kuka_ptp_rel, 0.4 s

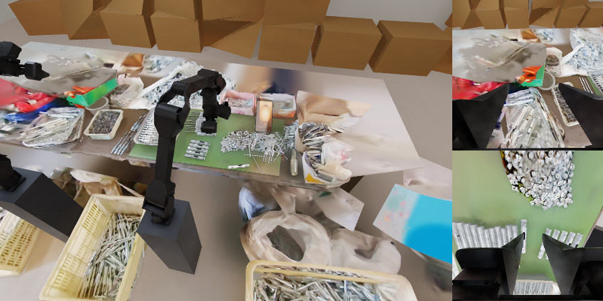R joints -10 123 103 -73 1 70, 393 -382 59, -6 0 -100, -98 -18 6, 32. L joints 0 71 73 -44 0 1, 355 311 264, 75 0 -66, 0 -100 -1, 85. Camera -261 -587 723, 63 13 -76, 21 -98 0

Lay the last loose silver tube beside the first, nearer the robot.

R: PTP_REL {A1 -4.84, A2 -1.98, A3 -3.27, A4 1.63, A5 0.06, A6 -5.71}
R: GRIP(32.0)
